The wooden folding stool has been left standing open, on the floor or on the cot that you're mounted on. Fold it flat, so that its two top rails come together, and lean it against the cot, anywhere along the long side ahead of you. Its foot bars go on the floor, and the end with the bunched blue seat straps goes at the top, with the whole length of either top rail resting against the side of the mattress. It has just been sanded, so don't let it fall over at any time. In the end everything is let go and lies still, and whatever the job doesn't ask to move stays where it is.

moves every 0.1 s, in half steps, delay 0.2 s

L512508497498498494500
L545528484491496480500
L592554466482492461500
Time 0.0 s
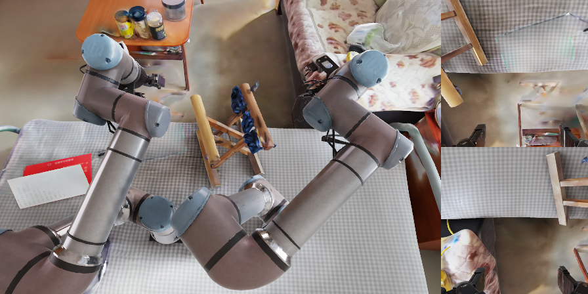C562 R579669385502588548400499506088 L437667395504588548400500507088

L641578443469486440500
L678592417456480426500
L695596393444478419500
L692586381436476421500
L670570382437478429500
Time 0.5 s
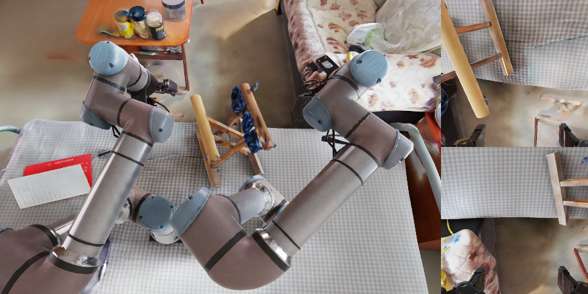C562 R579669385502588548400499506088 L455677388525590536404527499088

L631550402447484445500
L585530432464488464500
L550516458477494479500
L525508477489496489500
L513504489494498496500
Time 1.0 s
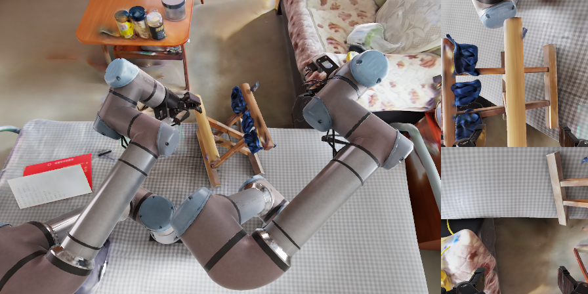C562 R579669385502588548400499506088 L476686374550585516417552480088

L504502494
hold
hold
hold
L504508500500500500470
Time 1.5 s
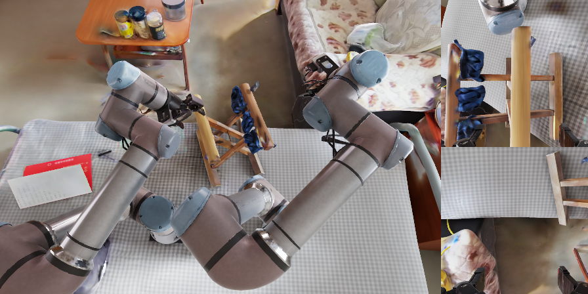C562 R579669385502588548400499506088 L477686372551585514418553478088

L508516502500500500470
L514526505500500500470
L518534509
L520538509500500500478
L520538509500498500493
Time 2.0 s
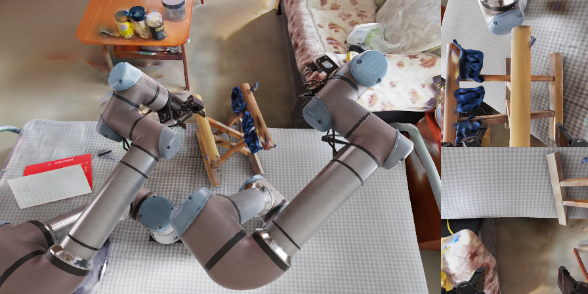C562 R579669385502588548400499506088 L478688373551585514418553478065

L520536509
L518534507
L518532507
L516530507
L516528507
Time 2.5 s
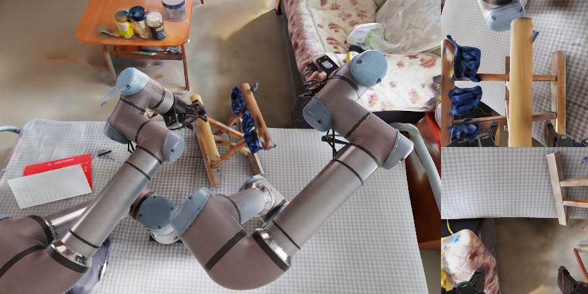C562 R579669385502588548400499506088 L481693374551585514418553477058

L512522505
L510520504
L510518504
L510518504
L510516504
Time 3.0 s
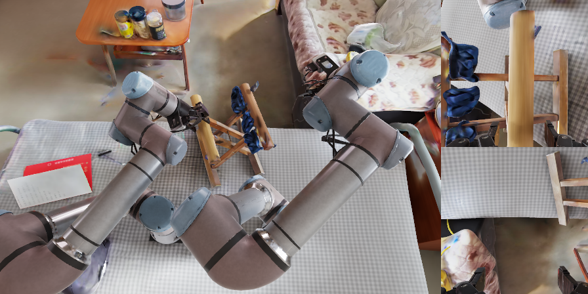C562 R579669385502588548400499506088 L483697374551585514418553477058

L510516504
L508514504
L508514504
L508512502
L506512502
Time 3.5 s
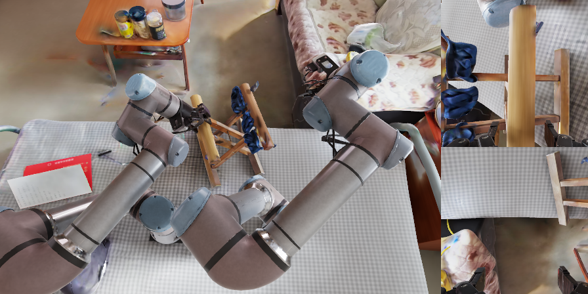C562 R579669385502588548400499506088 L484699375551585514418553477058

L506510502
L504508502
L504508502
L504508502
L504508502
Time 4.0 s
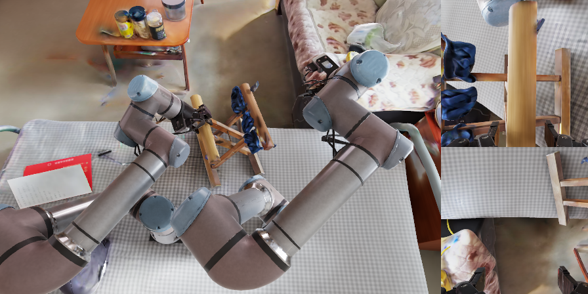C562 R579669385502588548400499506088 L485701375551585514418553477058

L506508502
L506508504
L506508504
L504508504
L504508502
